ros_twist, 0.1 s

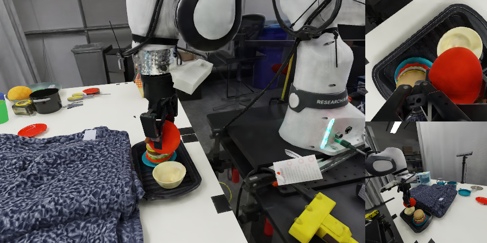R 374 -20 116, -1 0 -100, 55 84 0, 58. Camera 416 467 416, -16 -87 -46, -98 20 -5

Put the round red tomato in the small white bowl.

twist: {linear: {x: -0.009, y: 0.049, z: -0.098}, angular: {x: -0.02, y: -0.01, z: 0.07}}
gripper: {position: 0.019}
